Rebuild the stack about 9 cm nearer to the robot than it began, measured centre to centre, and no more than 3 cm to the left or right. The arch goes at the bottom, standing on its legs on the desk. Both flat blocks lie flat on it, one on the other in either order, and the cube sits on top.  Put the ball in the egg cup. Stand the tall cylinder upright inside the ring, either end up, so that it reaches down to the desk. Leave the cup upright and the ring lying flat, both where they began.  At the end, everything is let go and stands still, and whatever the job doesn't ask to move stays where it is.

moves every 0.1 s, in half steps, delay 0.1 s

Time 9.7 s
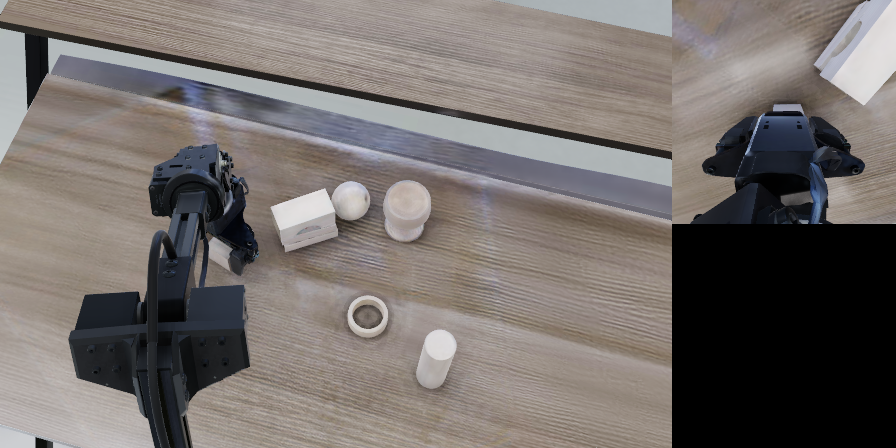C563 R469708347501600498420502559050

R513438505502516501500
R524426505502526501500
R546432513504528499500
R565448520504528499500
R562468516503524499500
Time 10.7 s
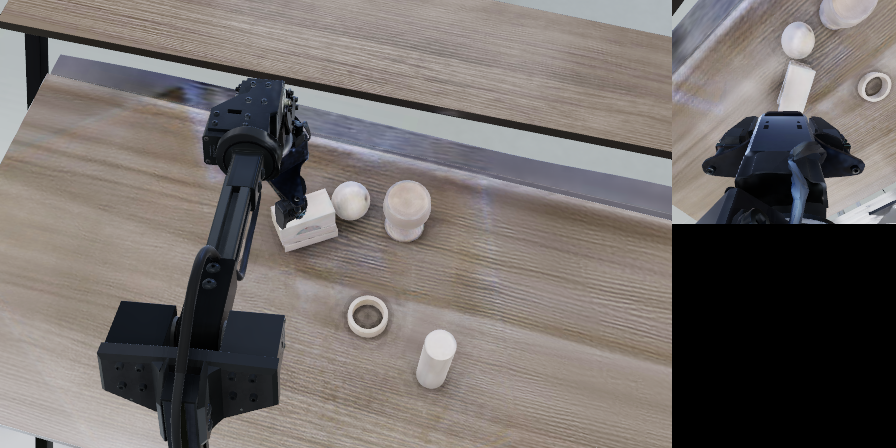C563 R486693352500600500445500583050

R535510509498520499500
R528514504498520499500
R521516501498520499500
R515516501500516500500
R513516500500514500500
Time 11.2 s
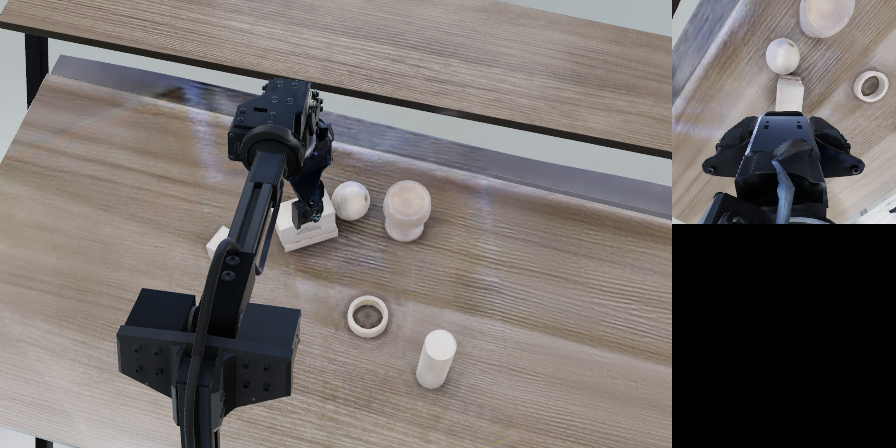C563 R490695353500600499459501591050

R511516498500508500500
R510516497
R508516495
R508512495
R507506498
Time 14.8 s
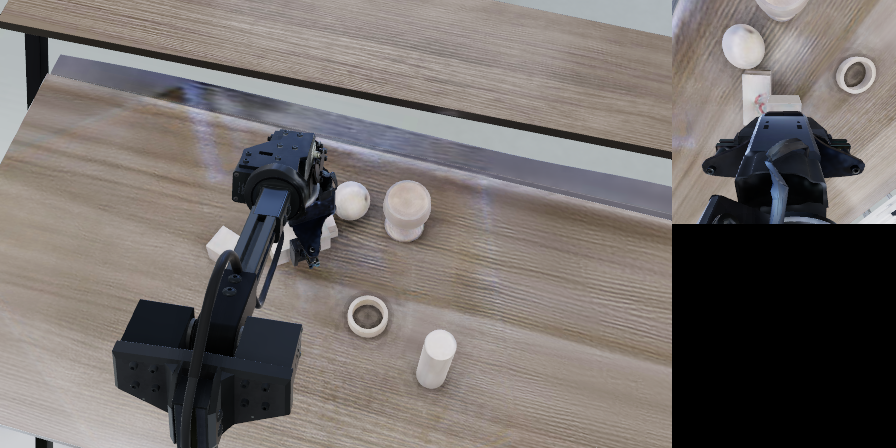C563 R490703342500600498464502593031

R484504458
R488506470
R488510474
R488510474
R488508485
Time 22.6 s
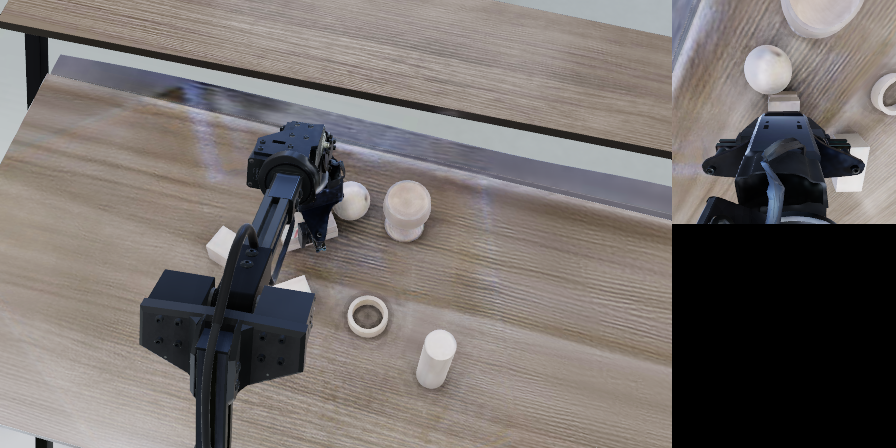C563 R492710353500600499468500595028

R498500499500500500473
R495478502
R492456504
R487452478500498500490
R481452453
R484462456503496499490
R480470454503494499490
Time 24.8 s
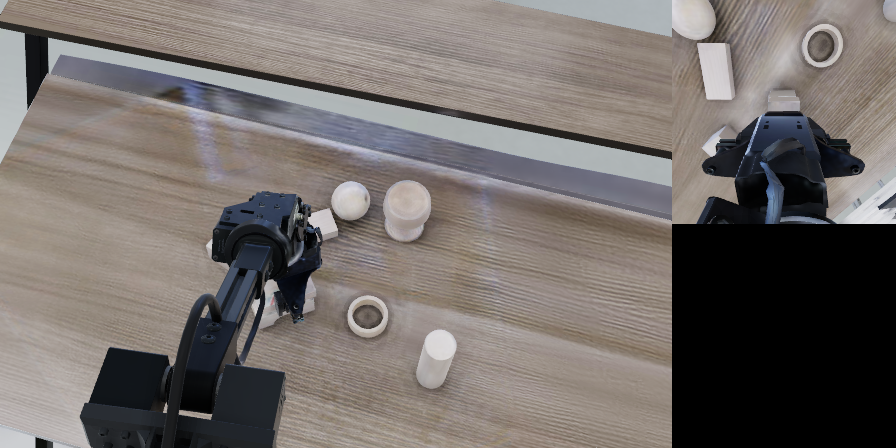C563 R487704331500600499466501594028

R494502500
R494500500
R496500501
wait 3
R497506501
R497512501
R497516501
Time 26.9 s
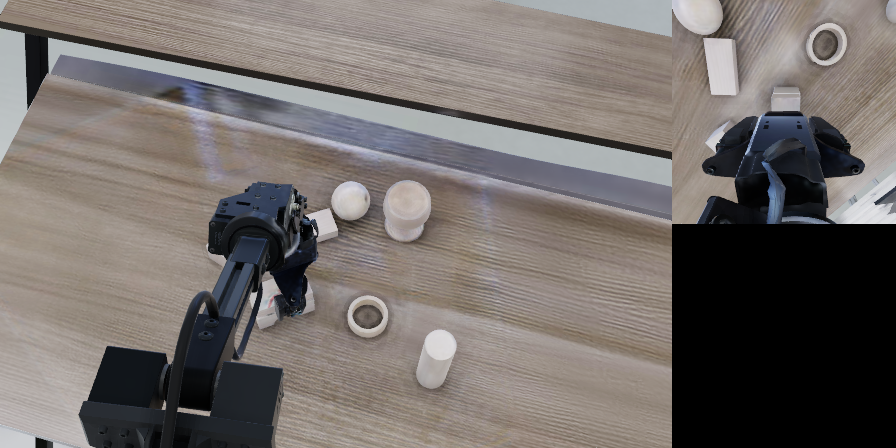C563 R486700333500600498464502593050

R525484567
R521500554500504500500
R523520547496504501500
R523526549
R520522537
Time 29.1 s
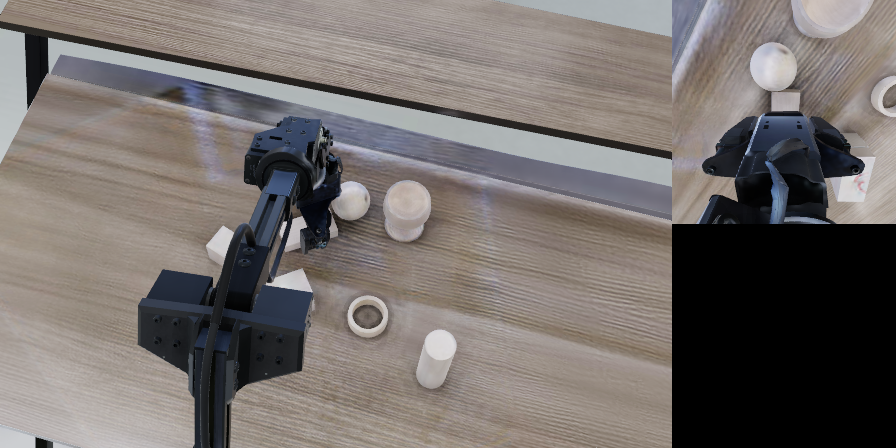C563 R492709353500600499464501593051

hold
hold
hold
R500508500
R500516500
R499518497
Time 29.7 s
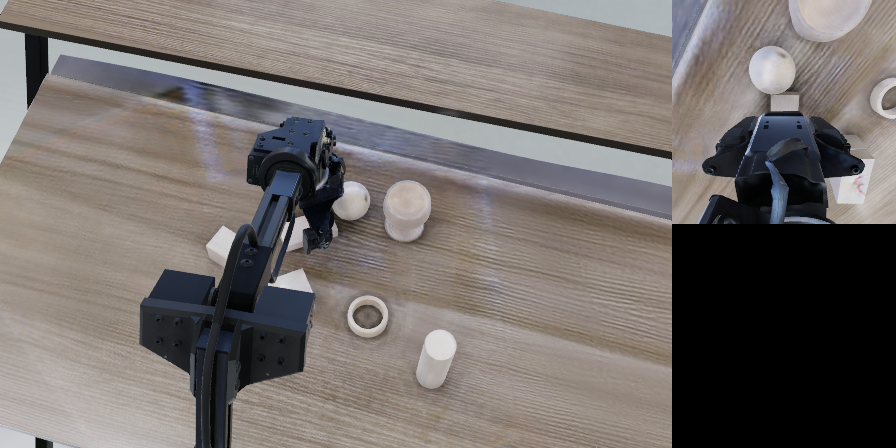C563 R492710353500600499465501594051

R499516496
R499514497
R500514500
R501518498
R498510499500500500460
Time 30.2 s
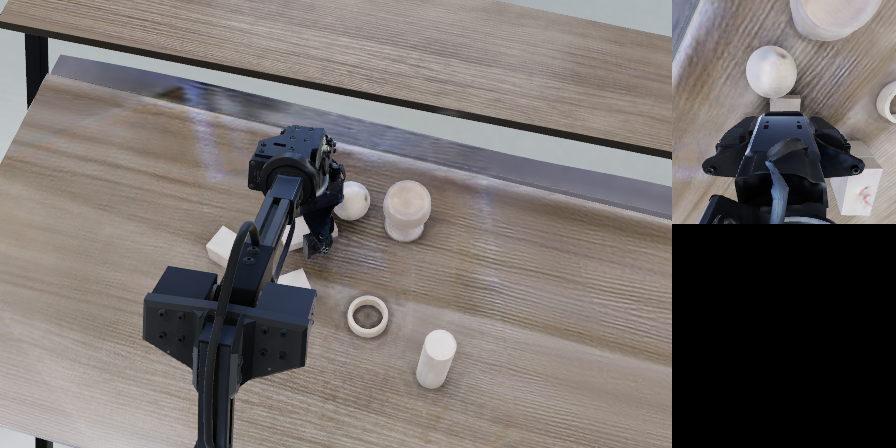C563 R492713353500600499465501594044

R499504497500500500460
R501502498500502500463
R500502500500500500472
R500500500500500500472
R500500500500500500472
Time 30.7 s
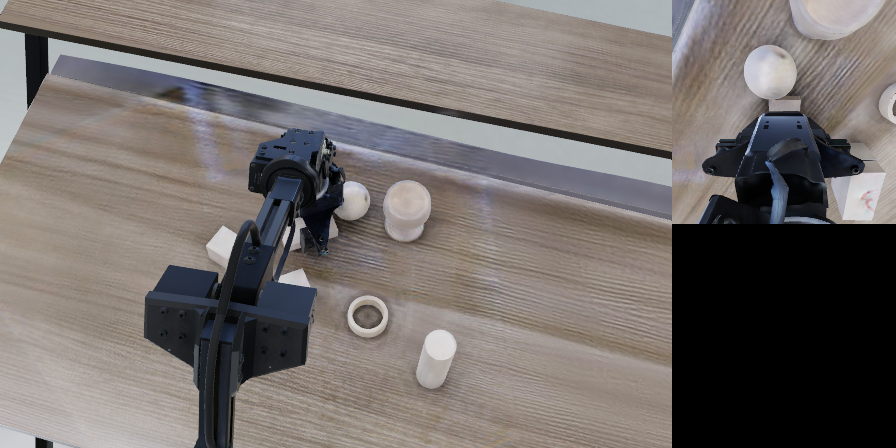C563 R492714353500600499465501594029

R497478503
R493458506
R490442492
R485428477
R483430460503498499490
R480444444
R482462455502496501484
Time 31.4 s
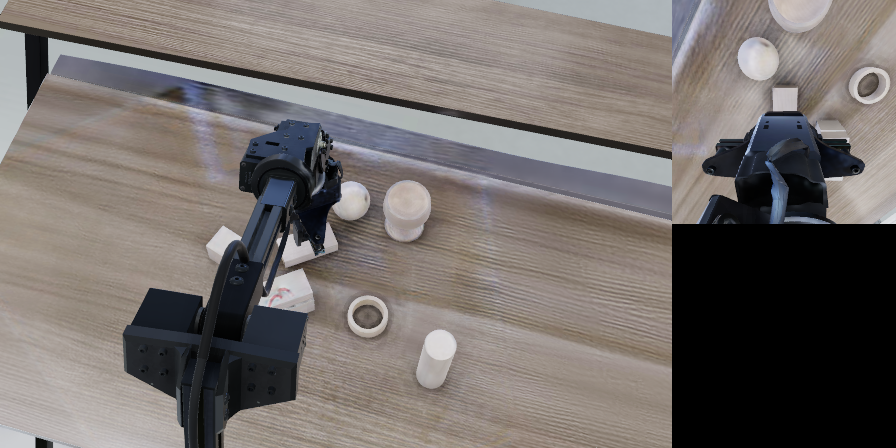C563 R491701345500600499465501594000

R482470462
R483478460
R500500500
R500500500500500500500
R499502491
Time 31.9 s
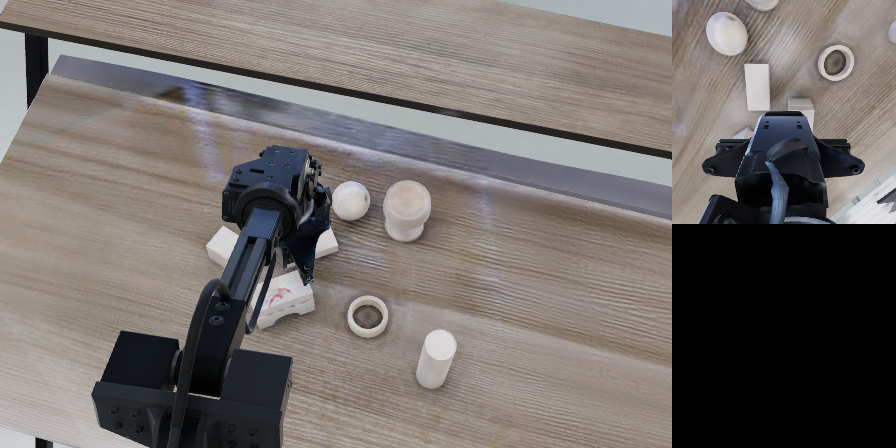C563 R489699339500600498464502593000

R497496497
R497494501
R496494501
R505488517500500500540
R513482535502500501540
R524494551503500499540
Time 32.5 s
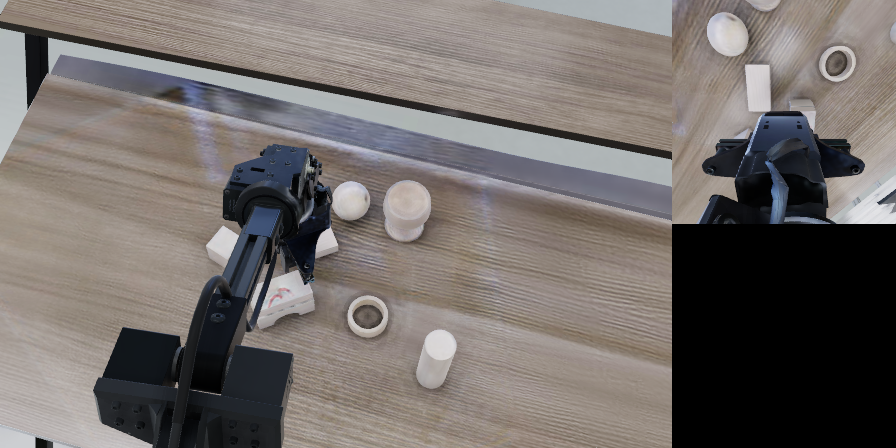C563 R490697341500600500464500593030

R528512551500498500522
R519518530497500501508
R512528513
R506534507
R505534508
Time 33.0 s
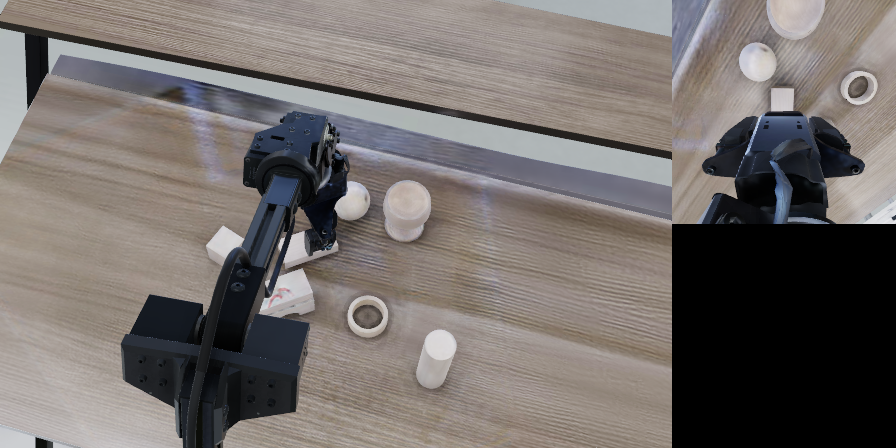C563 R493701348500600498463502593050

R506528507
R505522504
R503520503
R502518501
R502518501
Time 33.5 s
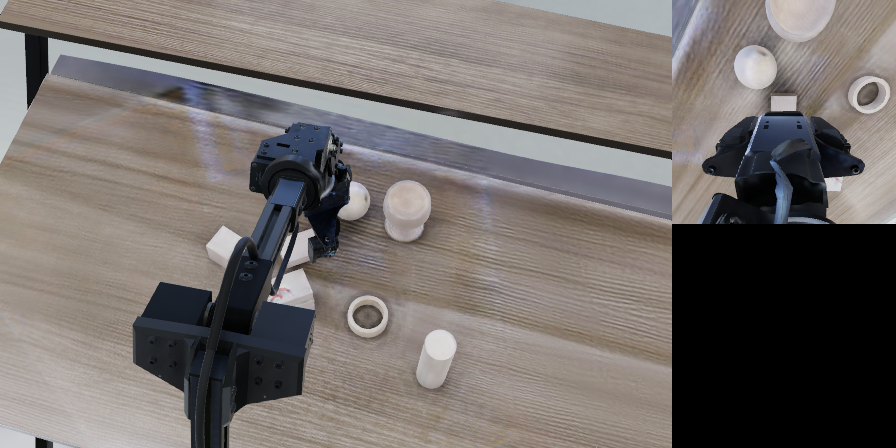C563 R494706349500600499463501593050

R502516501
R503518499500498500500
R501514496
R501508496
R501504498
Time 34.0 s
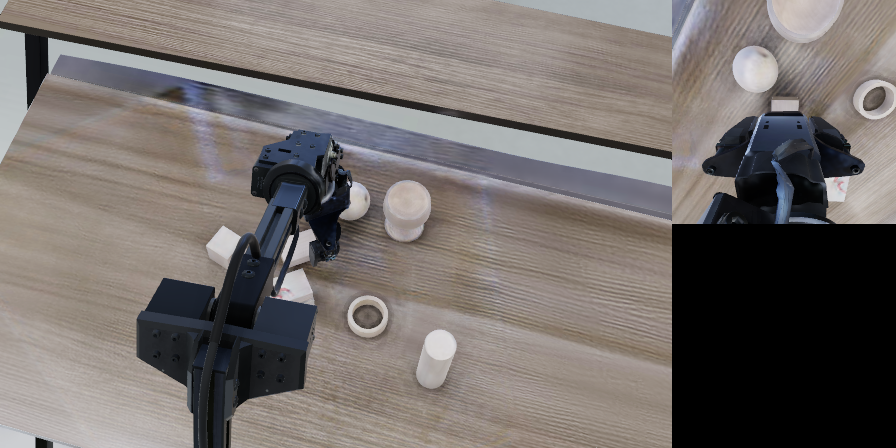C563 R494708349500600499463501593050

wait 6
R502510501
R504516501
R503518499
R503514499
R501512498
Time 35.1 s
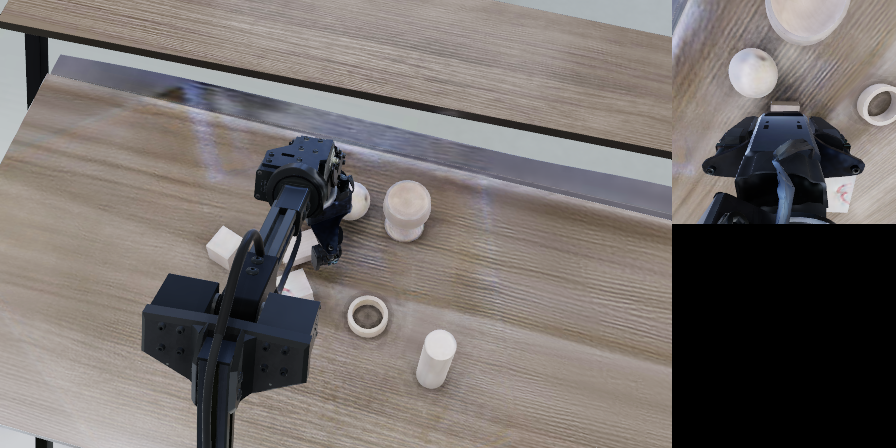C563 R495711349500600499462501593050

R499514497
R501516498
R501510498
R500504500500500500460
R500500500500500500460
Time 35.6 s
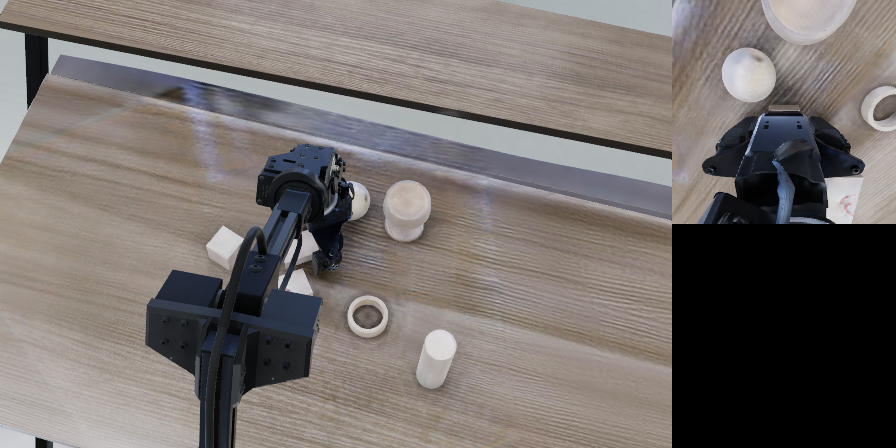C563 R495714349500600499462501593038

R500498500500500500463
R500498500500500500472
R500498500500500500472
R500500500500500500472
R500476506
R500456511
R497436501
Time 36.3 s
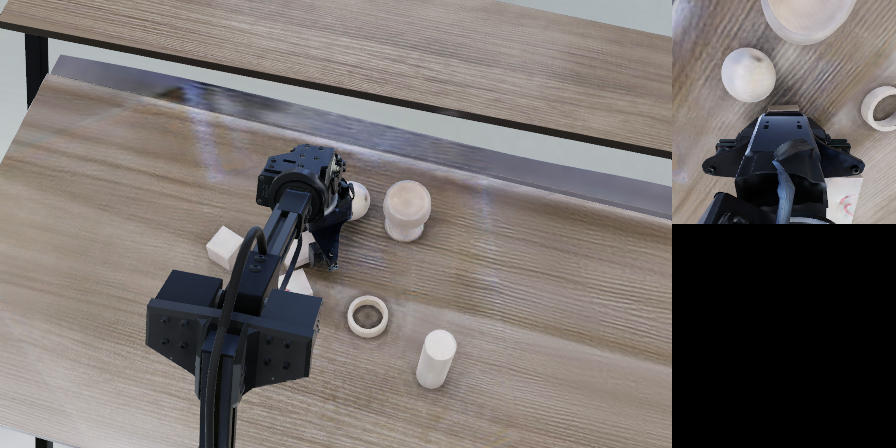C563 R494713348500600497462503593029

R495418496
R489412479505502498490
R480416461
R474444450
R476472451504502499490
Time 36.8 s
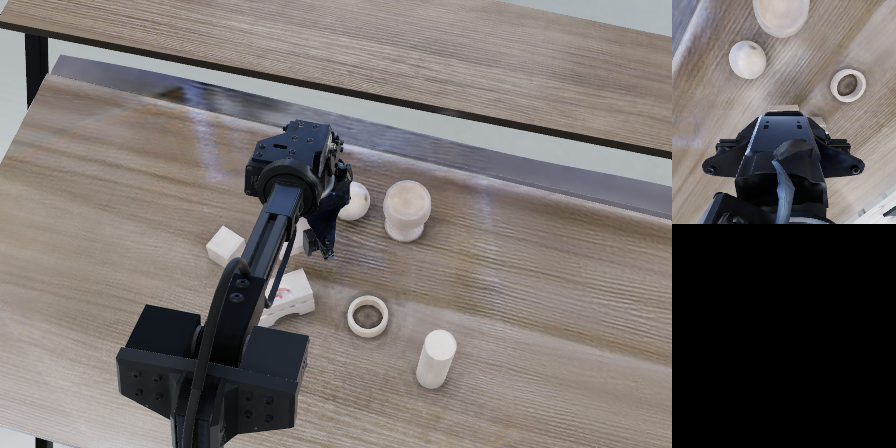C563 R493696342500600499463501593029

R478488466
R483496477
R484502479
R484504479500502500490
R486504486
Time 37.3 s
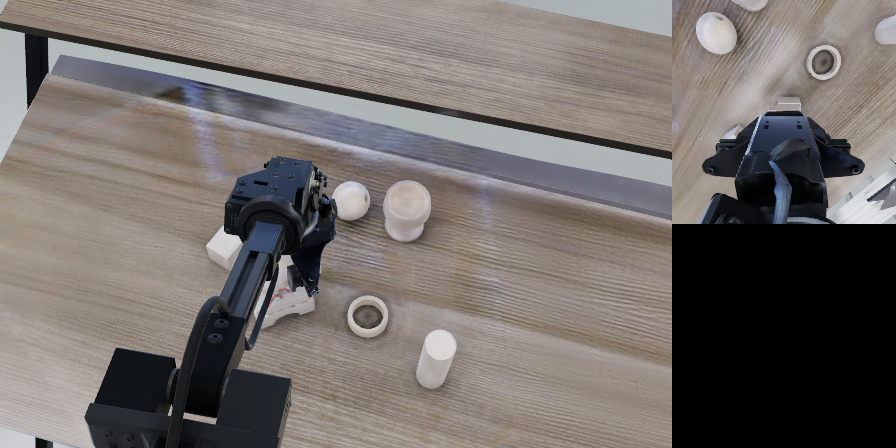C563 R490697333500600498464502593029

R490508492
R491508495
R491506497
R492508499
R494510500
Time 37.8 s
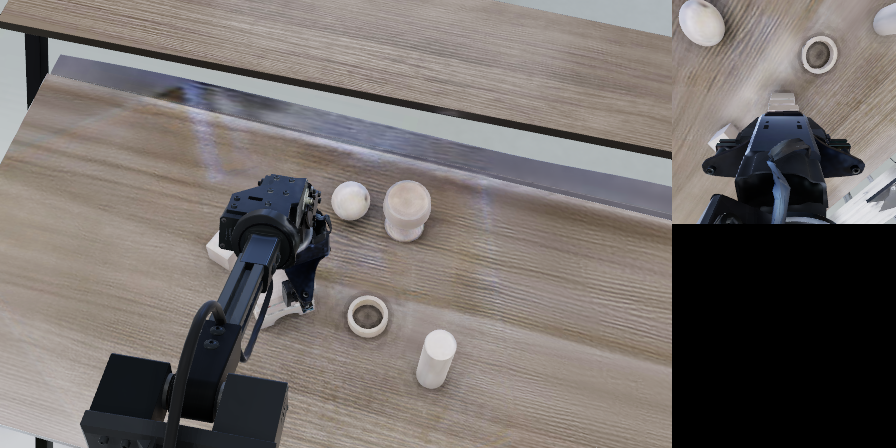C563 R489700332500600498464502593029

R495510502
R495504502
R496502501
R494502500
R493500502
R495500502
R495500502
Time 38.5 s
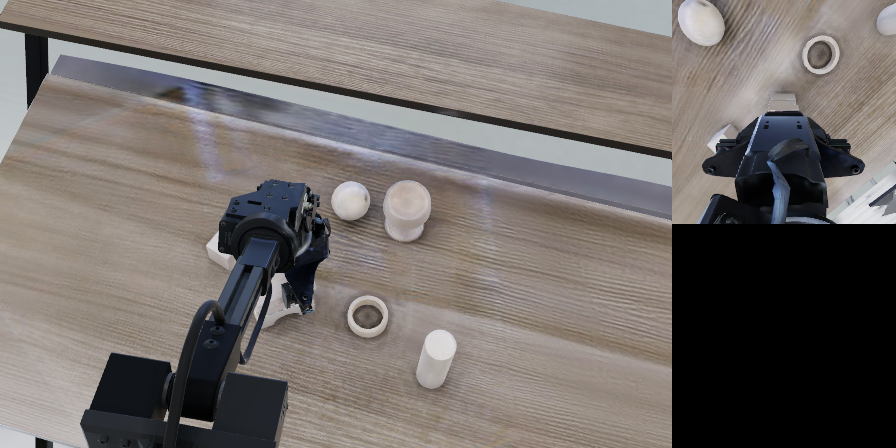C563 R489700332500600499464501593029

R495500502
hold
hold
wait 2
R500506500
R500510500
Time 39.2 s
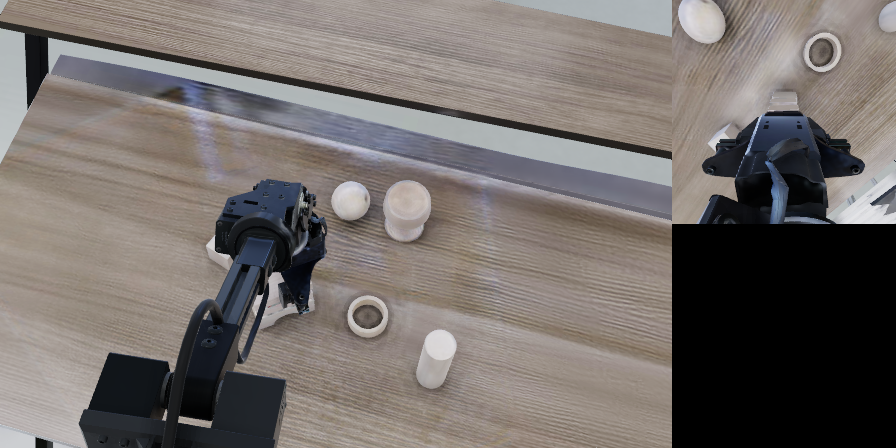C563 R488701332500600500464500593029

R500514500
R501512498
R501506498500502500524
R500500500500502500524
R501502496498500499520
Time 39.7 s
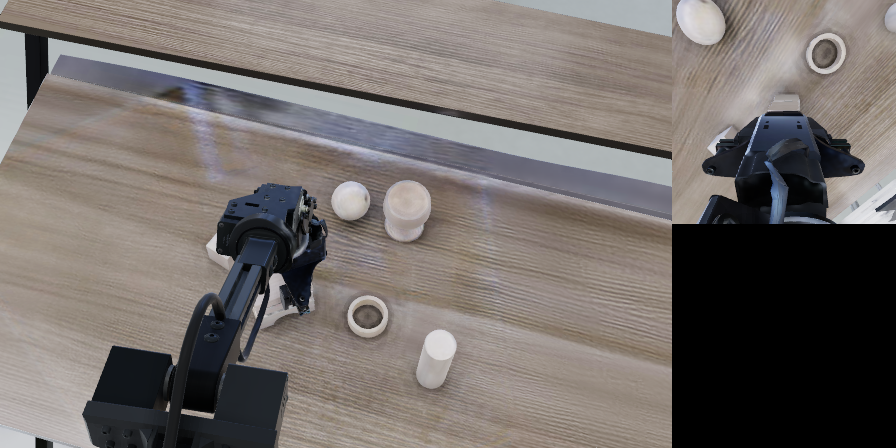C563 R488702333500600500464500593047

hold
hold
hold
R499480504
R501460509
R491448512502484501500
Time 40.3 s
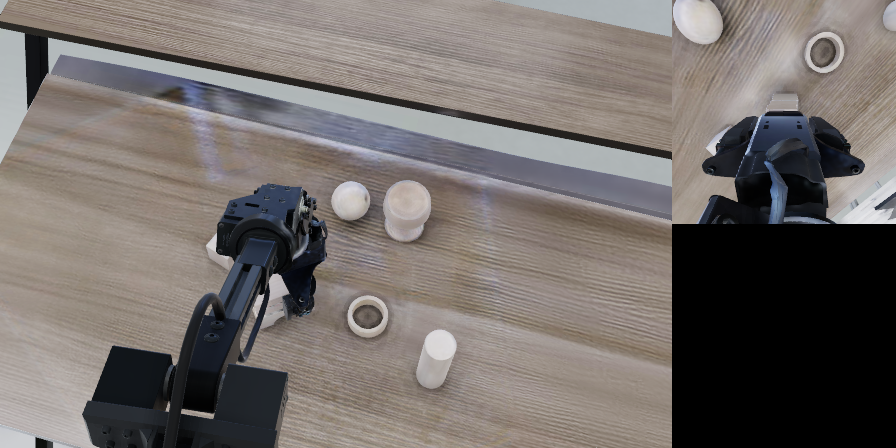C563 R488701332500600497464503593050

R482438519504470499500
R463462531504466499500
R444488541504468501500
R449498535502474501500
R454514532498470499500
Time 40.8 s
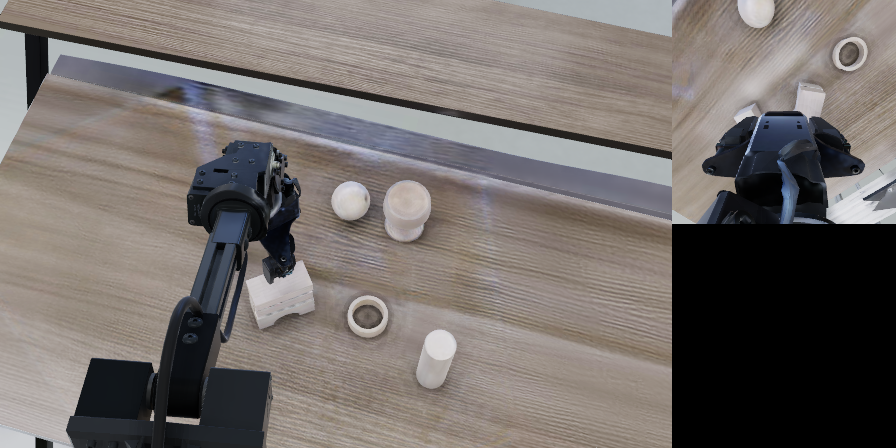C563 R479694340500600501444499583050

R457522535498468499500
R468520524498476499500
R473520520497476501500
R478520520500474500500
R482520519500478500500
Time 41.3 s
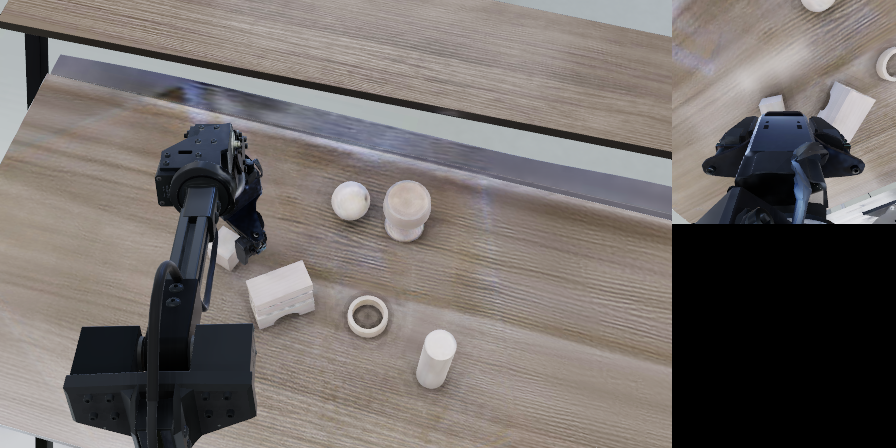C563 R473699345500600499429501570050

R487518512500476500500
R493516508502476501500
R495514507502480501500
R496512505502484501500
R496512501502490501500
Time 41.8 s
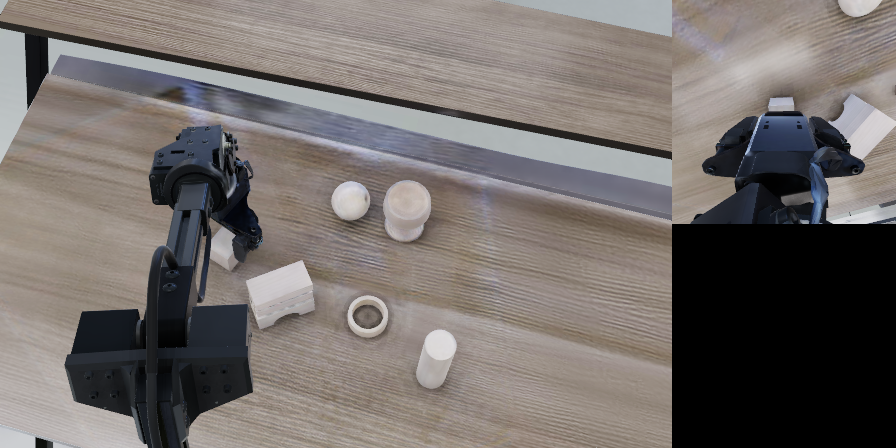C563 R471703346500600498418501557050

R499512497
R499510496
R498508495
R498504499
hold
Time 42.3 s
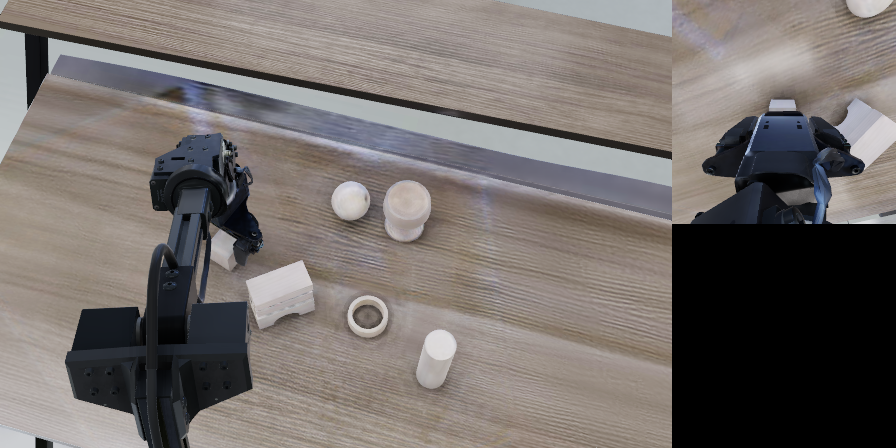C563 R471705346500600500418501557050

hold
hold
hold
R499512502
R499522502
R499518497
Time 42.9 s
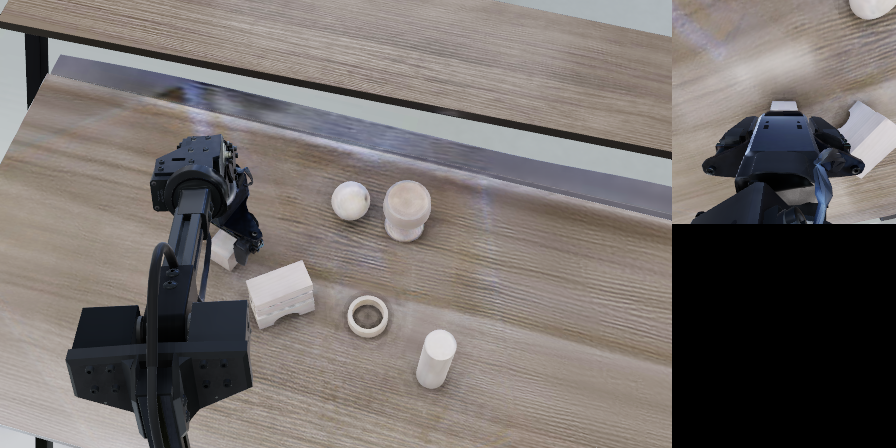C563 R471707346500600501417500556051

R499516496
R501516498
R501518498
R501518498
R499518497
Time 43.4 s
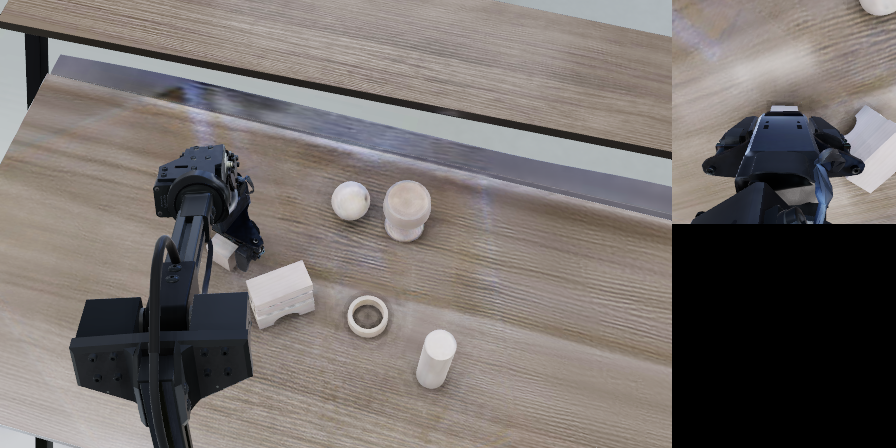C563 R471711346500600500417500556051

R499514497
R501508496498498499460
R501500498498498499460
R500498500500498500463
R501500498500498500473
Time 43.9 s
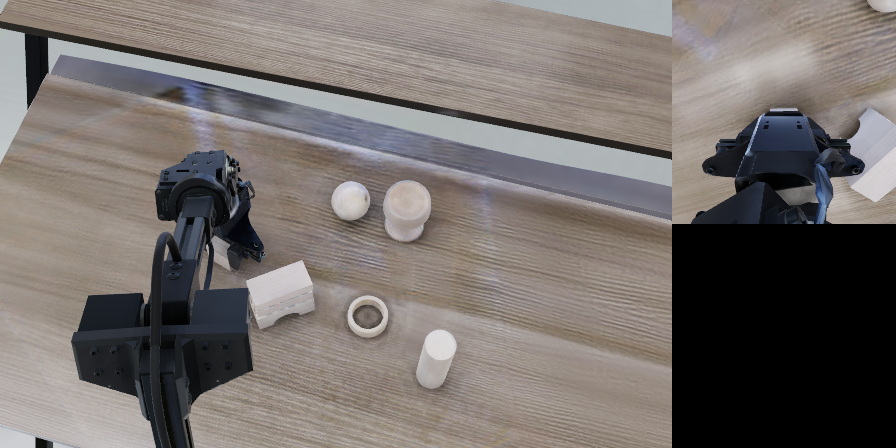C563 R471712346500600500417500555028

R499500497498500499473
R500500500500500500473
R501478504500504500490
R501456509500508500490
R507438498498518499490
R513416494504530499490
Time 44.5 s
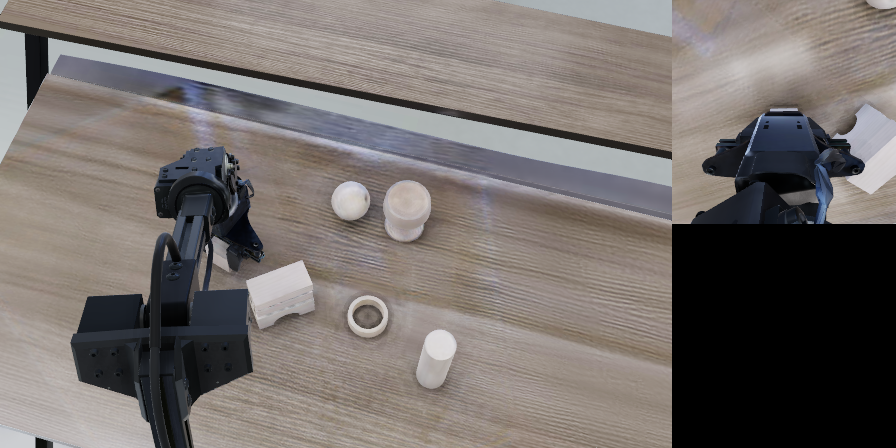C563 R471706345500600497421502561028

R532414478505532498490
R547418464504532499490
R556444457503534499490
R557464461503534499490
R537480473500524500490
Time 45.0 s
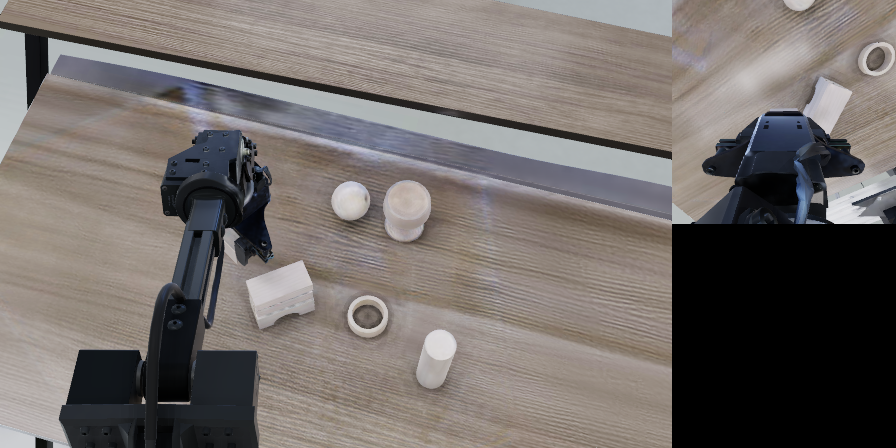C563 R479693338500600500437500578028

R532488478501524498490
R530492475501526498490
R529492479501522498490
R527498484503522499490
R521504489503522499490
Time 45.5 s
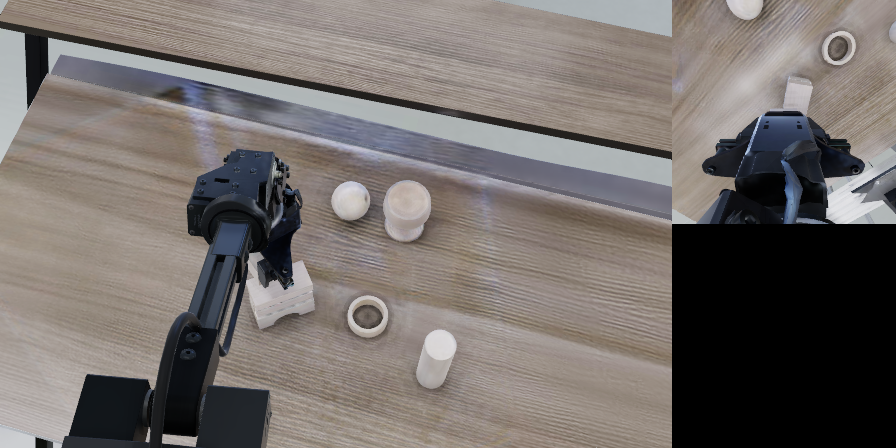C563 R484692333500600498450501587028

R516506491501520498490
R515502495501518498490
R511504498503510499490
R511508500503506499490
R507510498
